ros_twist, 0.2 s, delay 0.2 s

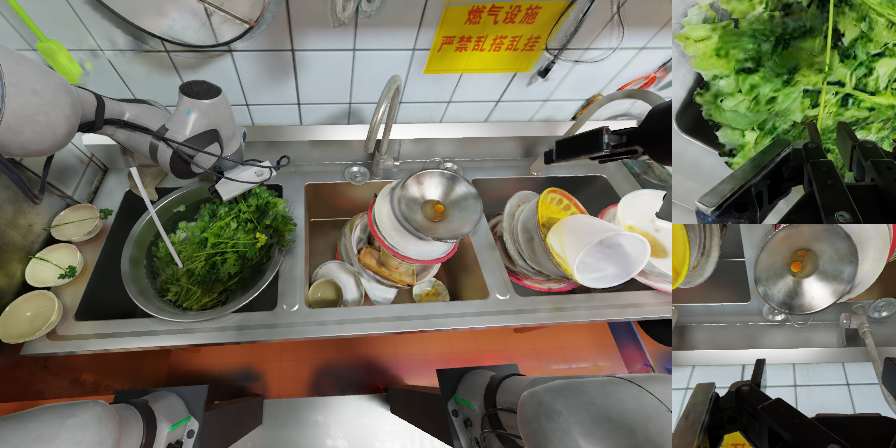R 353 -404 634, 51 2 -86, -1 100 1, 88. L 537 229 298, 2 8 -100, -59 80 5, 20. Camera 74 -3 937, 50 -6 -87, -6 -100 3

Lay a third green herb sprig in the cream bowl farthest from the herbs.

right_twist: {linear: {x: 0.000, y: 0.000, z: 0.000}, angular: {x: 0.00, y: 0.00, z: 0.00}}
right_gripper: {position: 0.088}
left_twist: {linear: {x: -0.002, y: 0.000, z: -0.013}, angular: {x: 0.00, y: 0.00, z: 0.00}}
left_gripper: {position: 0.020}
